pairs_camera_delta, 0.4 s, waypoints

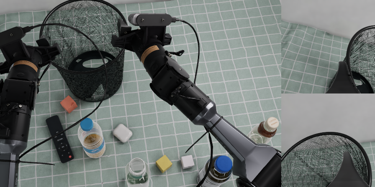R -21 -167 851, -36 -64 67, 91 -9 40, 50. L -252 -115 837, -12 -54 83, 95 -32 -7, 50. Camera 1055, 0 -40 -91

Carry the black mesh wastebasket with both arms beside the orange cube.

R: position x=+1 y=+2 z=-2 rotation rx=-0.3 ry=+0.3 rz=+0.1 grip=+1 | L: position x=+1 y=-5 z=-8 rotation rx=+1.5 ry=+0.7 rz=-0.2 grip=+1
